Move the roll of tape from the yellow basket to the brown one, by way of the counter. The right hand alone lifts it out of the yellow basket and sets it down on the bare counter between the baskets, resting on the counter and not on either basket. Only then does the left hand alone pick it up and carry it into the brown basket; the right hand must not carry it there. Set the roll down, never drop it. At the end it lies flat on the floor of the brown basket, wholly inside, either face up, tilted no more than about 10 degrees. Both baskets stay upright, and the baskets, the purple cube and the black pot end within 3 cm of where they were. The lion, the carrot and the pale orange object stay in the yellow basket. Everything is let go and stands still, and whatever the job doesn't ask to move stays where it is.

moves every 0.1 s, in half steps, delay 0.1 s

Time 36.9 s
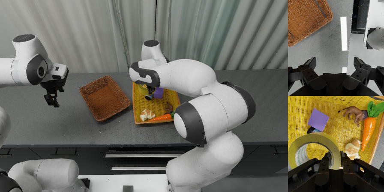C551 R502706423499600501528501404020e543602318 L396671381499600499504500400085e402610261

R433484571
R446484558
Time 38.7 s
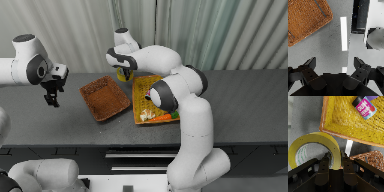C551 R467712456499600499529499404020e528623356 L396671381499600499504500400085e402610261

R486496527
R490490521
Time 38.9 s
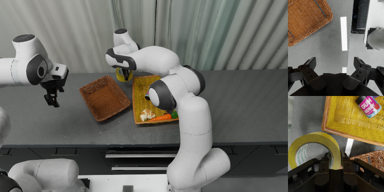C551 R465714457499600499529499404020e527625357 L396671381499600499504500400085e402610261

R493488519
R495488516
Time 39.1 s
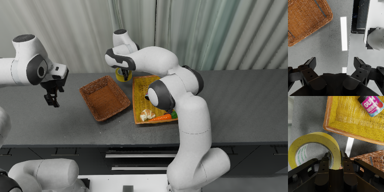C551 R464715458499600499529499404020e526626358 L396671381499600499504500400085e402610261

R495490516
R495494516
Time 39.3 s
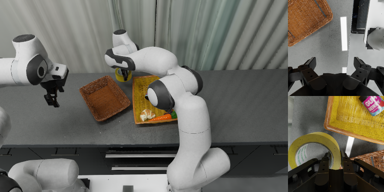C551 R464716459499600499529499404020e526627359 L396671381499600499504500400085e402610261

R497490516
R499486514
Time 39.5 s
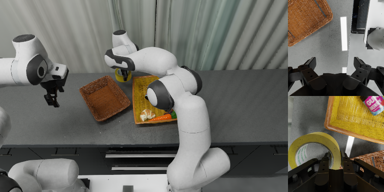C551 R463716459499600499529499404020e525627360 L396671381499600499504500400085e402610261

R501482514
R503478512
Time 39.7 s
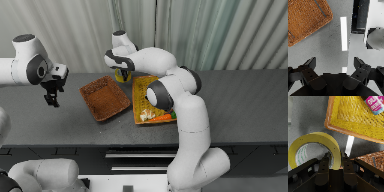C551 R463717459499600498529499404020e525628360 L396671381499600499504500400085e402610261

R503476512
R503476510
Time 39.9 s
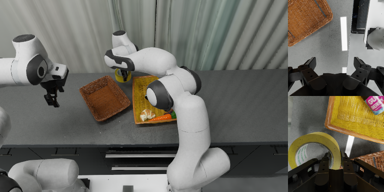C551 R463717459499600499528499404020e525628360 L396671381499600499504500400085e402610261

R503480508
R500488506
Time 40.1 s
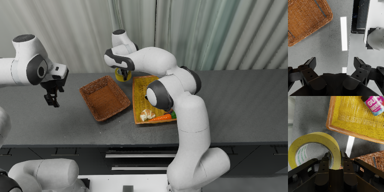C551 R463715460500600499528499404020e525628360 L396671381499600499504500400085e402610261

R500496502
hold
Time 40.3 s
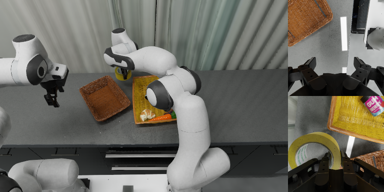C551 R463714461500600500528499404020e525628360 L396671381499600499504500400085e402610261

R500504500
hold
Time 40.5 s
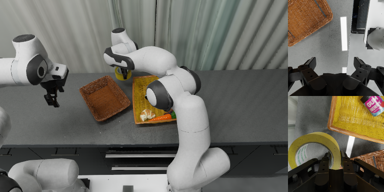C551 R463714461501600499528499404020e525628360 L396671381499600499504500400085e402610261

hold
hold
